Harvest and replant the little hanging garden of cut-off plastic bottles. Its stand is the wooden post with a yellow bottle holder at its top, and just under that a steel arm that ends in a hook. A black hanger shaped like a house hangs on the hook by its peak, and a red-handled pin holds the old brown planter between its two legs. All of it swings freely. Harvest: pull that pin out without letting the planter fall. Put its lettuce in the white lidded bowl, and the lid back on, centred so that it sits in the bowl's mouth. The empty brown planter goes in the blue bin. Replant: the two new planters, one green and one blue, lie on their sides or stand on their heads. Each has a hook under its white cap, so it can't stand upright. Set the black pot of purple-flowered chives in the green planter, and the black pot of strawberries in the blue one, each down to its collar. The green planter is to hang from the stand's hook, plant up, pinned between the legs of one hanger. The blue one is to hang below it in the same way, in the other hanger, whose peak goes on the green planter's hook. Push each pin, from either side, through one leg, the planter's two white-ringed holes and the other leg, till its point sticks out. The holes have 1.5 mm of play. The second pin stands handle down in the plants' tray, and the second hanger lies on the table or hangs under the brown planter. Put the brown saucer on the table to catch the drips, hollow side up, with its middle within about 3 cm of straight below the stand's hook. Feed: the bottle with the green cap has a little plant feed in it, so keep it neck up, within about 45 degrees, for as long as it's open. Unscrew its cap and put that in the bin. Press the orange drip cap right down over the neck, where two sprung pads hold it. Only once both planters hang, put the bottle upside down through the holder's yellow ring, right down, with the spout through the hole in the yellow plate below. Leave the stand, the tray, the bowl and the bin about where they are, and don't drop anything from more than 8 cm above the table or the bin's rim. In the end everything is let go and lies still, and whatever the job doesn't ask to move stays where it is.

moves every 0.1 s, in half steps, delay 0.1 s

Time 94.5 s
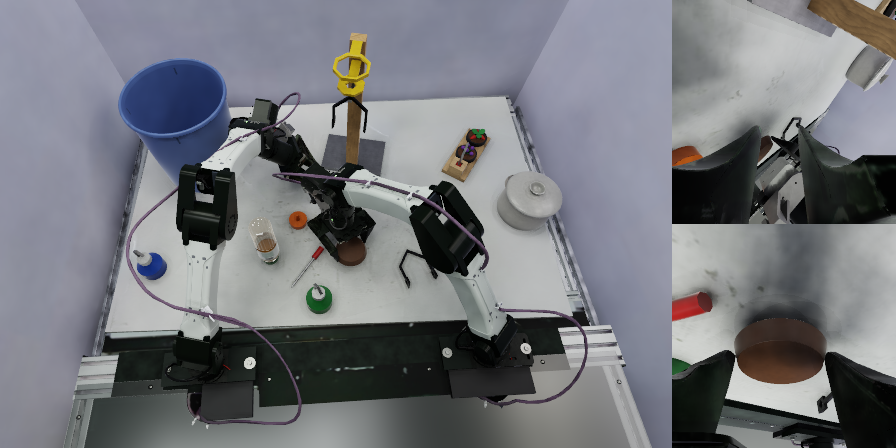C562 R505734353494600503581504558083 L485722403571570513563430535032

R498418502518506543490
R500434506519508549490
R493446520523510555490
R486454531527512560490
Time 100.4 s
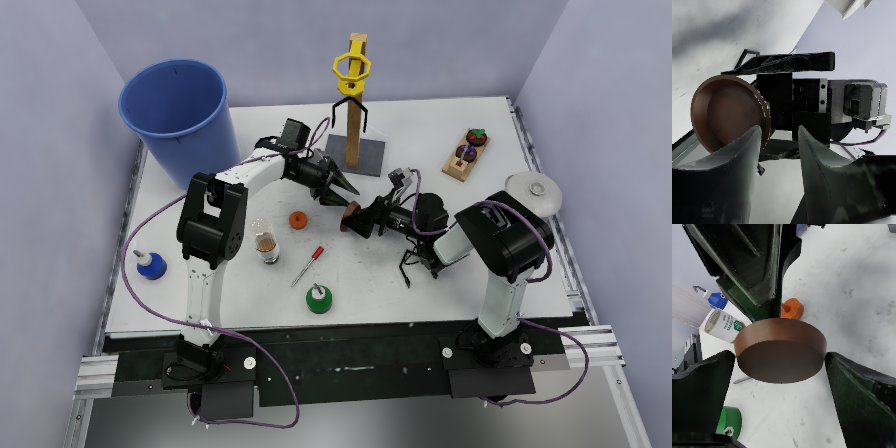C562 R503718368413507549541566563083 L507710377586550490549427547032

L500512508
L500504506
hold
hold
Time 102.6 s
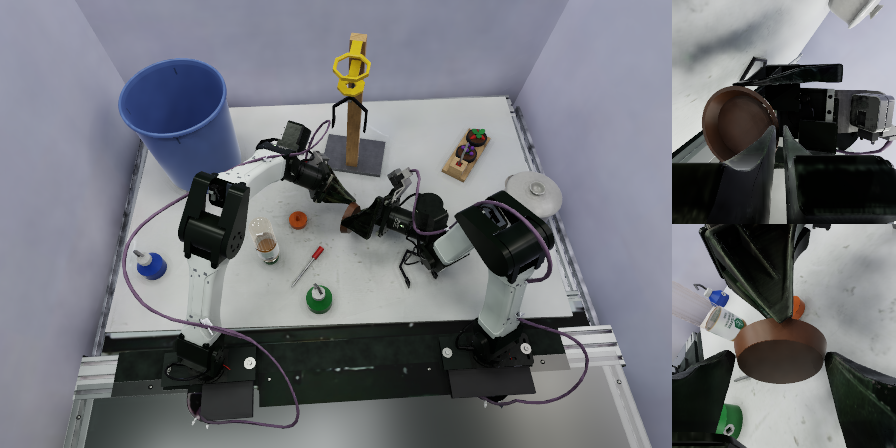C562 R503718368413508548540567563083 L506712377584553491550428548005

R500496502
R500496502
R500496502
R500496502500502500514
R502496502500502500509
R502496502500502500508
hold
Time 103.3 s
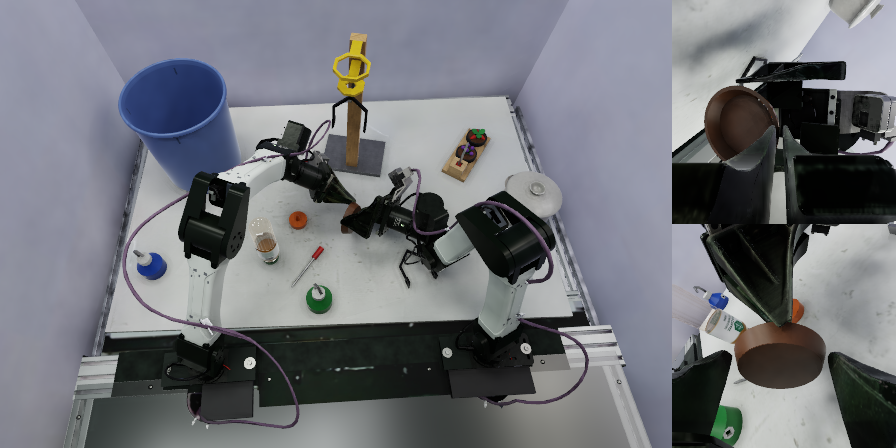C562 R503716369413506550541566563091 L507712377584553490551428548005

R498510494 L500498504
R498512494 L498498504
R519510481 L498498504
R540508470 L498498504
R558504461 L500498504
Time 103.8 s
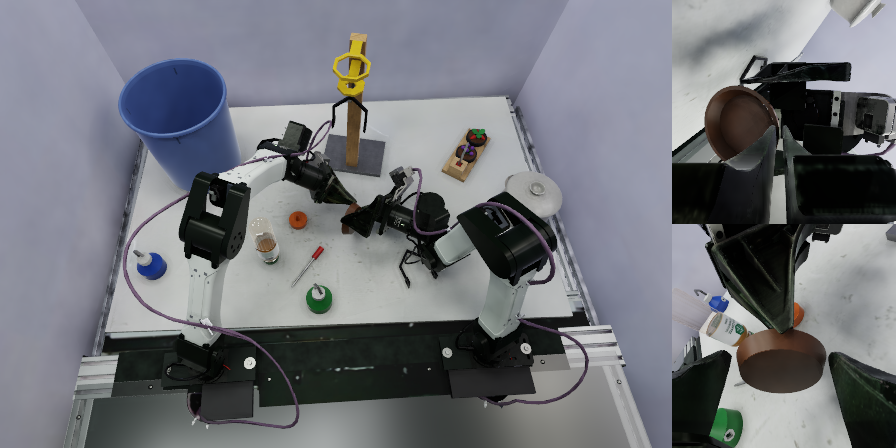C562 R504717368414507550541566562091 L507712376584553490551428548005

R566494464
R550488475
R533494482504496500500
R542502504506504492492 L492492494514498507496
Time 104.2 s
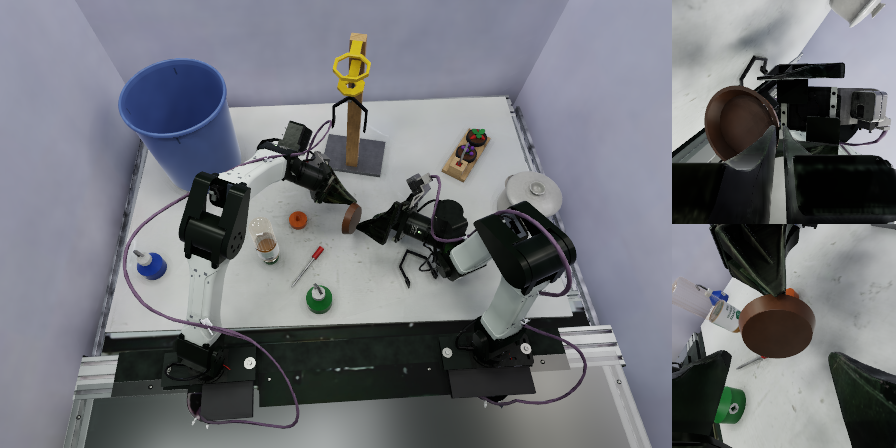C562 R513716364415507551542567561091 L507712377584553490551428547005

R559510523511514485492 L485488485527498518496
R580512539513524479484 L479488477537500524496
R586520543513528475489 L475480477544500529496
R578530539507524474492 L479474481545502527496
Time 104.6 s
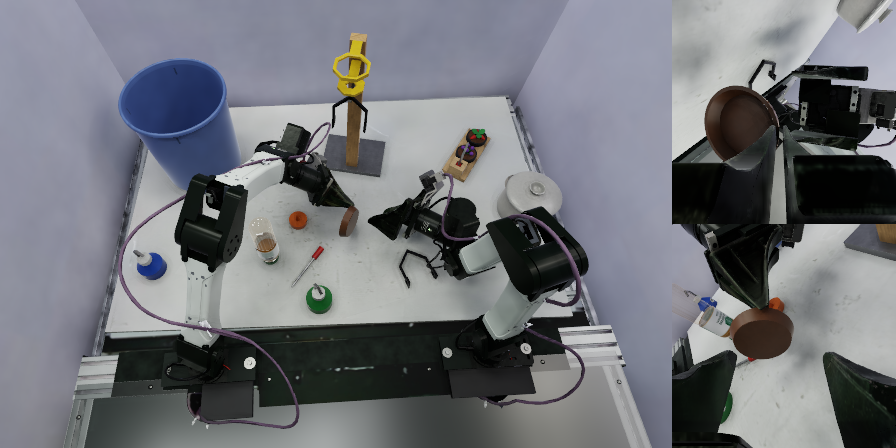C562 R521714368419506558550560563077 L505713375581558494554428543005

R580536541505526474489 L479486481542504528496
R582538543505528474490 L477500483540504530496
R578532541505528476493 L477508483536502530496
R582526543507528474489 L477508481536504532496
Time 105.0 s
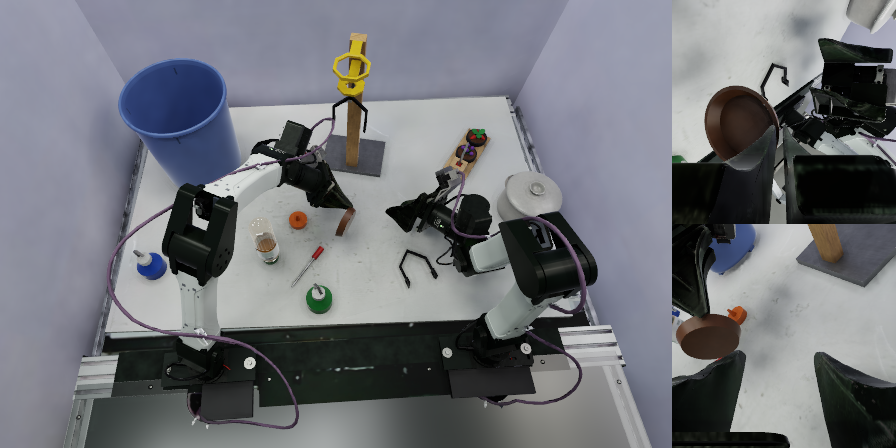C562 R534717377430511571565549558063 L503710372574567504564428528005

R584526545509530475489 L479506485538506532496
R580522545509528475492 L481502489538506530496
R583520547511530475489 L479506487538506532496
R583522551511530475489 L479510489538508534496
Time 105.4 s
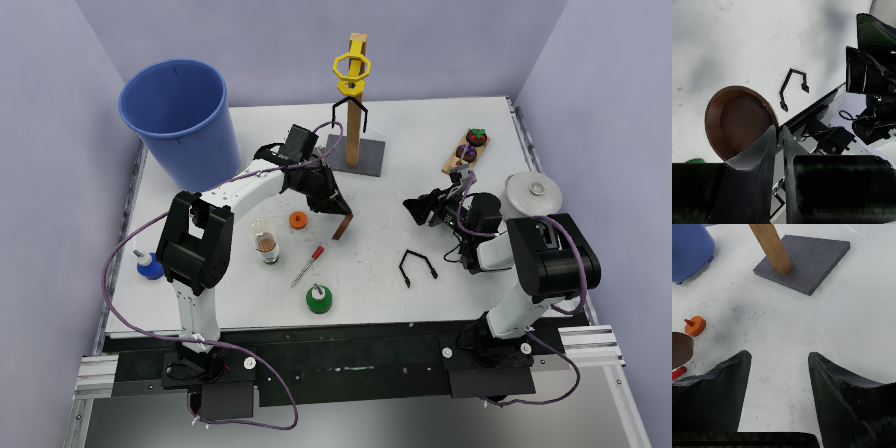C562 R544718383441513580577538551050 L503711369566574511573433516004

R581522551509528477492 L480510491536508532496
R585520557511530477492 L482508495536508534496
R587514561513530475493 L482510495536508534496
R581510559515530477495 L482508499536508534496
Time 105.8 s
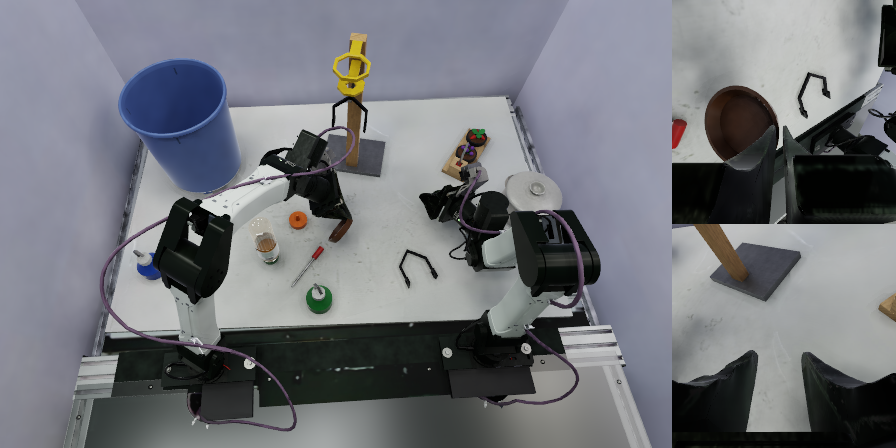C562 R555721389453514587586529542038 L503713368558579517580440505004

R585508559515530477500 L486508499536510534496
R589508559517532475500 L488510503536512536496
R585506555517530477500 L488508505534510534496
R589506557517532475500 L492506508534512534496
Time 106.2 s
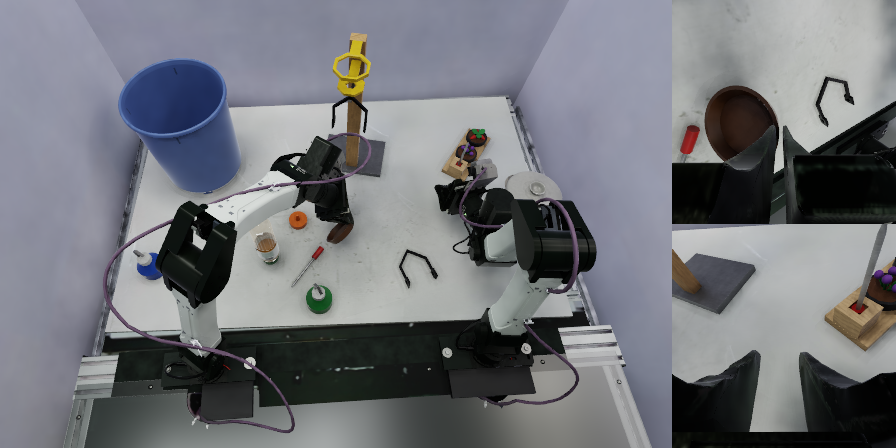C562 R566723397467513594594517531036 L505715366549584524587451492004

R591504557517532475500 L495506514536512534496
R587502555517530477500 L497504518534512534496
R566500540513522483500 L509506525538514536496
R541500522509514490500 L516512533540516540496
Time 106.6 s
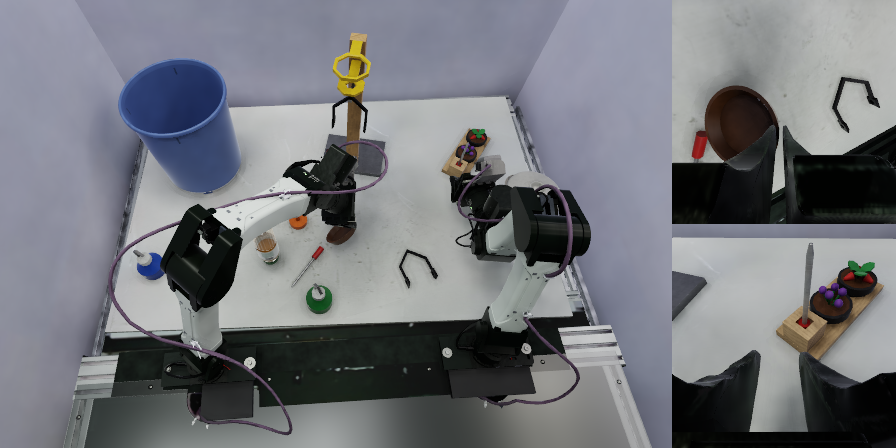C562 R577724404481508598598505518036 L507716365541586531591464480004

R521500513504506494500 L524524539541518546496
R515502511502504496500 L525532546543518549496
R514506509 L525532560545516551496
R514508509 L522530573547516551496
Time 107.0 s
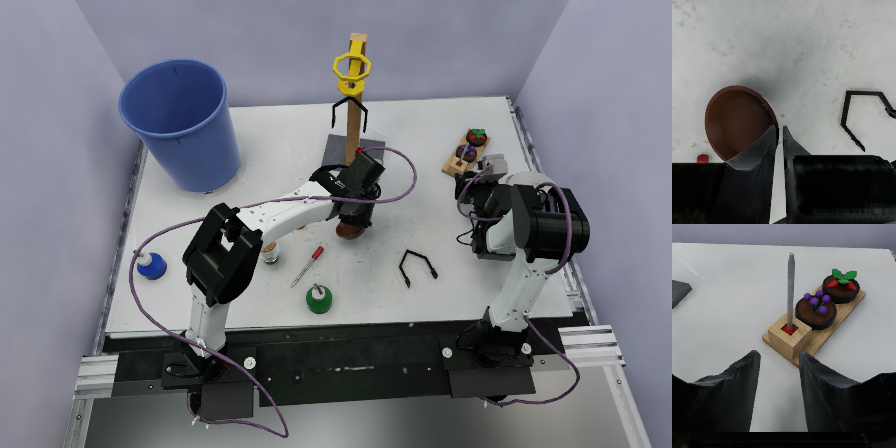C562 R580723406484506599599502515036 L516721368531586541592485463004

R512508507 L513522595545510547496
R508508502 L500518606543506545496
R504504500 L486510601540500538496
L470502602536496534496
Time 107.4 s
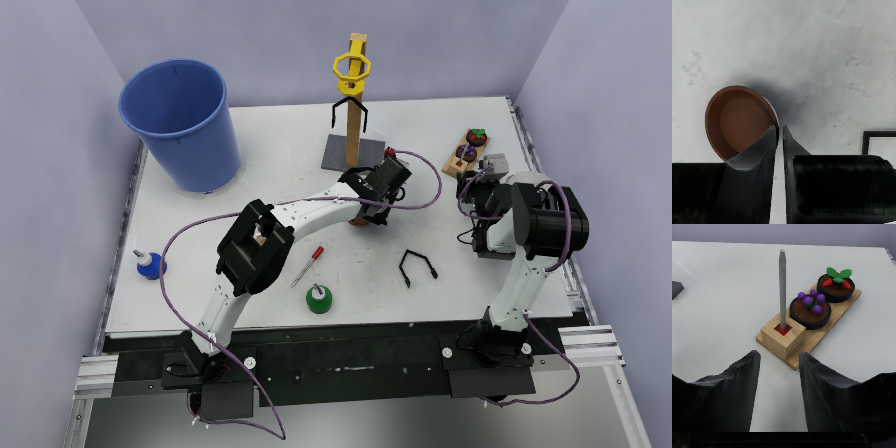C562 R581724407486507599599501514036 L522725378522583552589504455004

L458496604532492530496
L452490607531490524496
L450490599527488522496
L449498583523488517496
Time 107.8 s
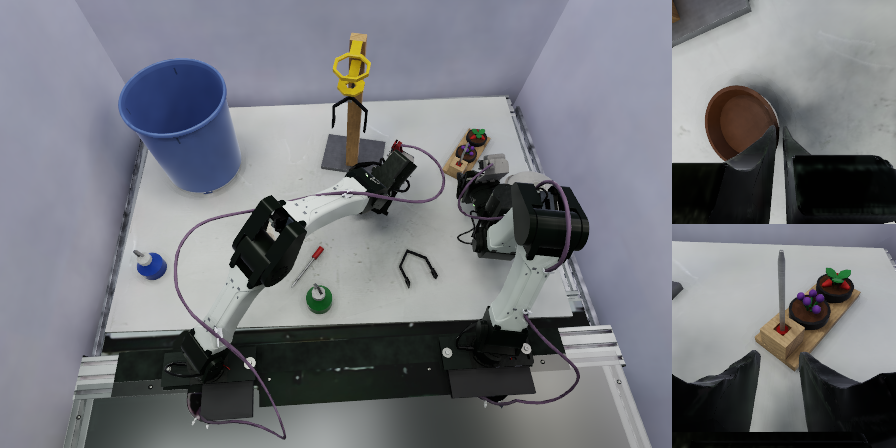C562 R581724407486506599599501514036 L520727391514578560588518456004

L458504568521490515496
L463508554517490513496
L467508550517490511496
L467504544515490511496
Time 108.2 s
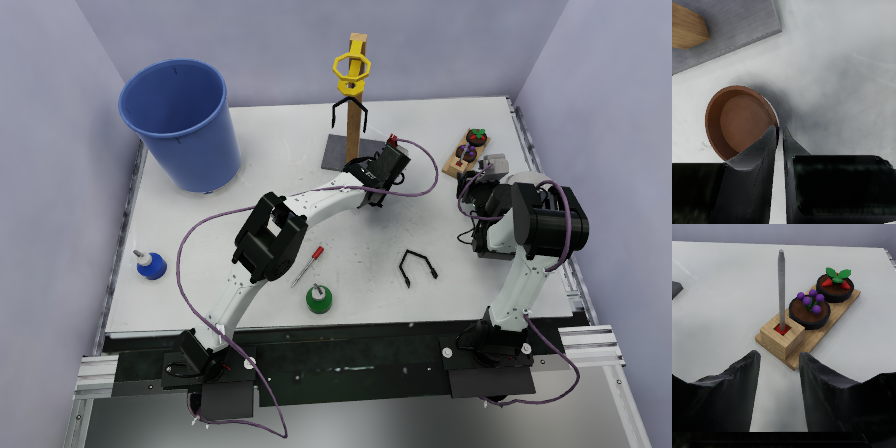C562 R581724407486506599599501514036 L518729395511577563588522458004

L472502540516490509496
L472504534514490509496
L474506531514490509496
L472512528512492509496
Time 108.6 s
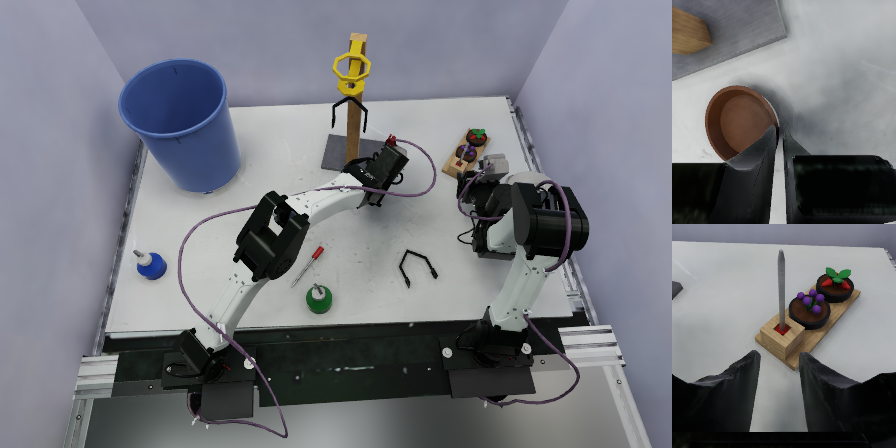C562 R581724407486506599599501514036 L517731397511576564588523458004

L470516526512492509496
L471514524509492511496
L467514520507490510496
L465512520507490510496
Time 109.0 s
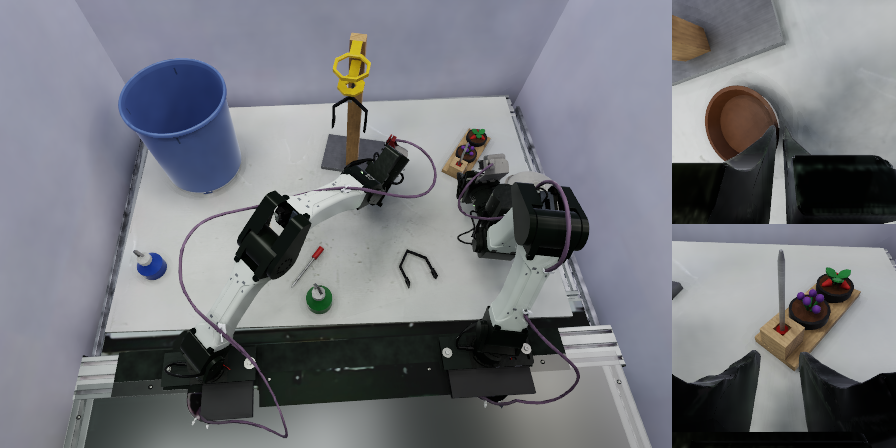C562 R581724407486506599599501514036 L518732398512574566588523458004

L467510518507490510496
L467510518507490510496
L465510518507490510496
L467510516505492510496
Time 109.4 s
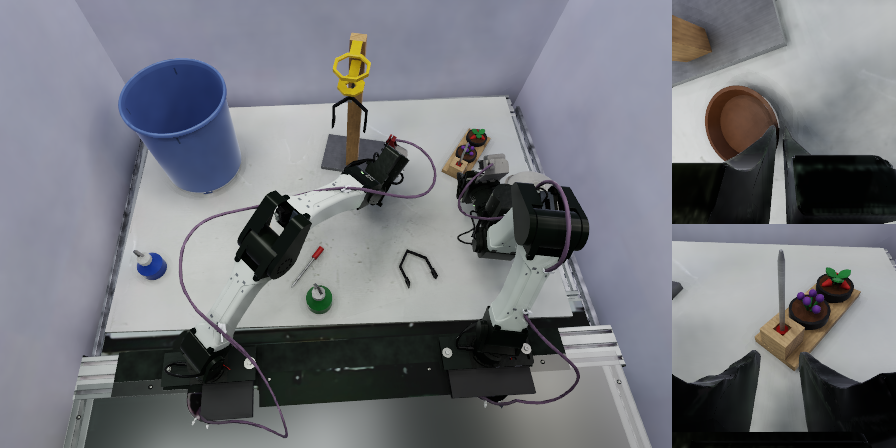C562 R581724407486506599599501514036 L517732399510574567588524460004

L473508510504494508496
L484506505502496506496
L494504500
L502502496
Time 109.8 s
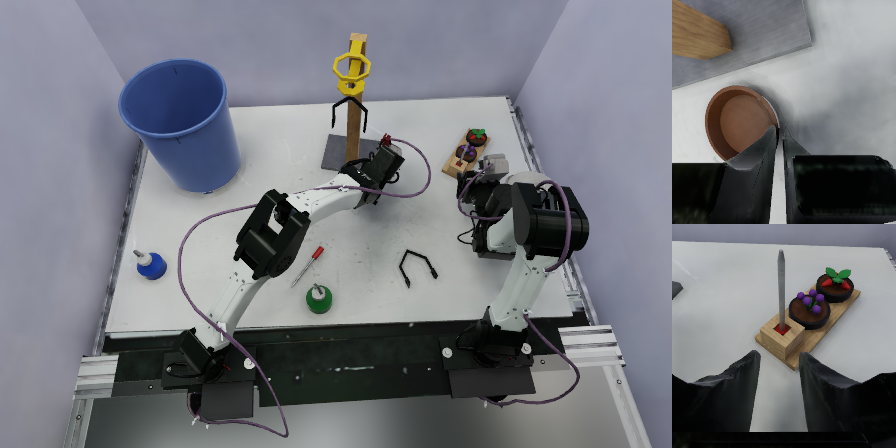C562 R581724407486506599599501514036 L514733401505573569589528463004

L504500496
L506500494
L506500494
L506500494
L506500494
L504500496
L504500496
L502500498
L502500496
R496502528 L502500498500500500525
R495506556 L502500498500500500525
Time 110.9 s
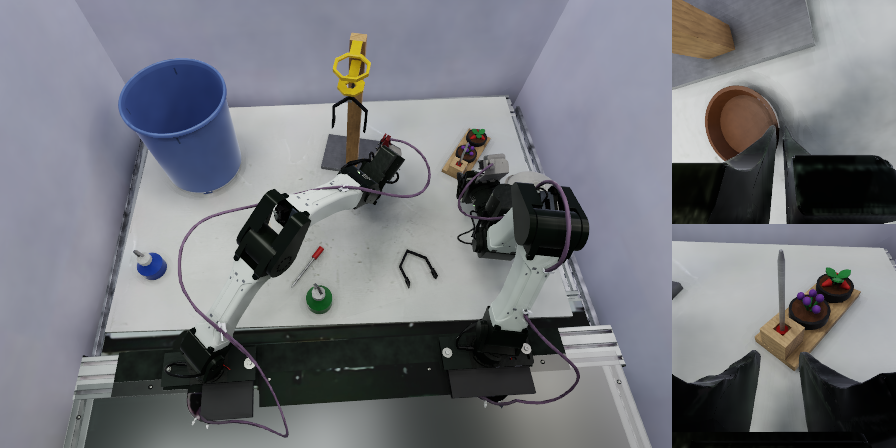C562 R581724407486506599599501514036 L513733401505572569589529464005

R492508578 L500500498500500500522
R486516577
R485520545494500502500
R485522519492500502500
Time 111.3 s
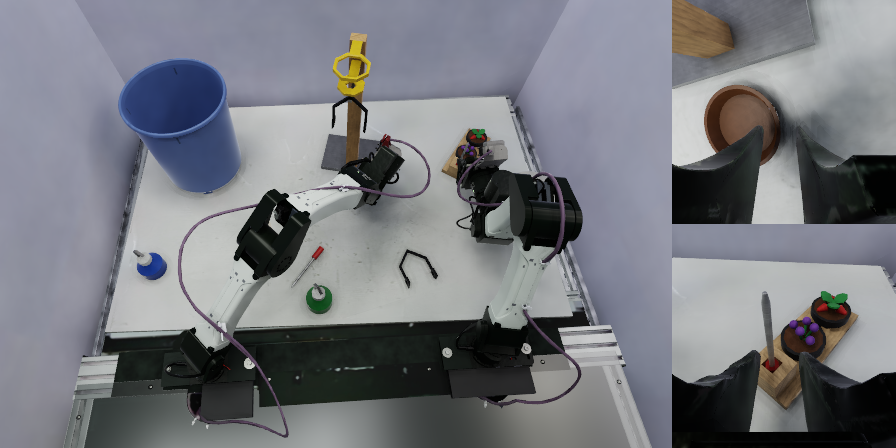C562 R582723419487502599599500513036 L513733401505573569588529464028

R486520501492500502500 L504468502502500498500
R488516499492500502500 L506438504504500494500
R488514499492500502500 L510408509506500492500
R488514499494500502500 L513404513509500490500
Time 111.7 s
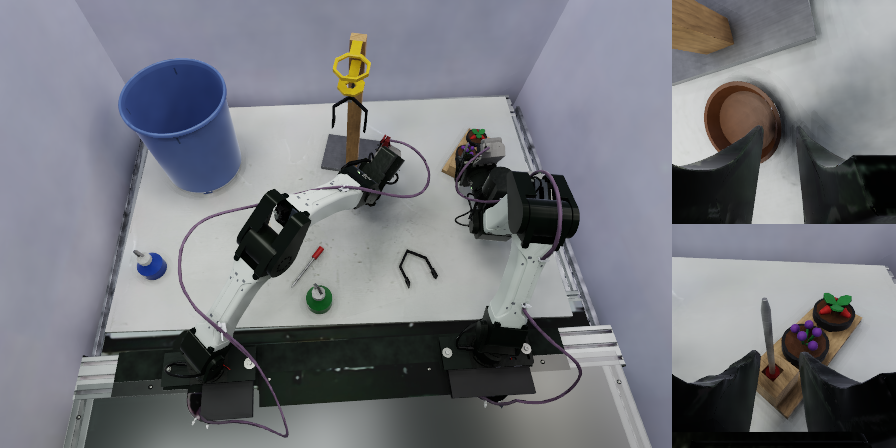C562 R582724420486504599599500514036 L512733401503574567588530463028

R488510499 L515402513511500489500
R492504500 L512412509509502490500
L498422494506508496500
L493422484506516498500
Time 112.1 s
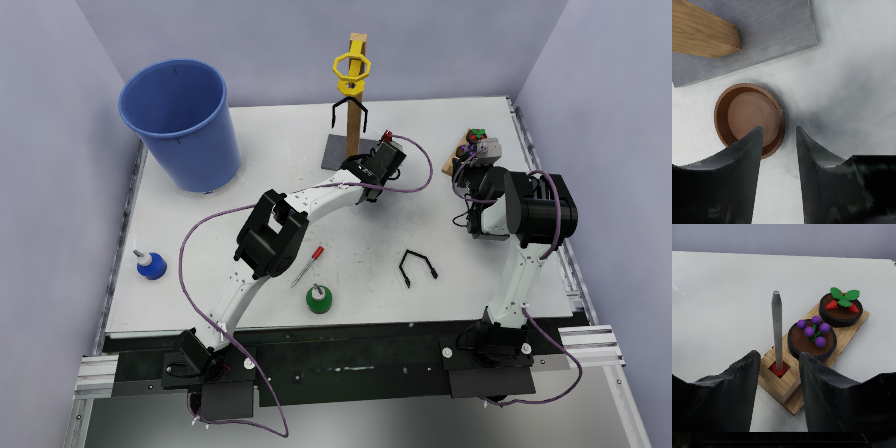C562 R580726420486506599599500514036 L513730401503574567588530463028

L482422465504528506500
L471426448499538512500
L469432442499544514500
L472438438497550516500
